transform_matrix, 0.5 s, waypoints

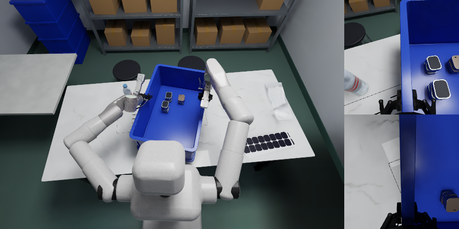R 547 -229 240, -6 1 -100, 24 97 -1, 19. L 606 149 244, 72 -18 -67, -25 -97 0, 20. Camera -105 -40 1193, 51 2 -86, -1 -100 -2
right matrix: -0.969 0.241 -0.058 0.547 0.241 0.971 0.007 -0.229 0.058 -0.008 -0.998 0.240; gripper: 0.019
left matrix: 0.645 -0.250 0.722 0.606 -0.169 -0.968 -0.184 0.149 0.745 -0.004 -0.667 0.244; gripper: 0.020

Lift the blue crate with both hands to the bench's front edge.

right matrix: -0.702 0.710 -0.044 0.420 0.710 0.704 0.035 -0.189 0.056 -0.007 -0.998 0.241; gripper: 0.000
left matrix: 0.463 -0.713 0.527 0.666 -0.472 -0.701 -0.534 0.102 0.751 -0.001 -0.661 0.248; gripper: 0.000
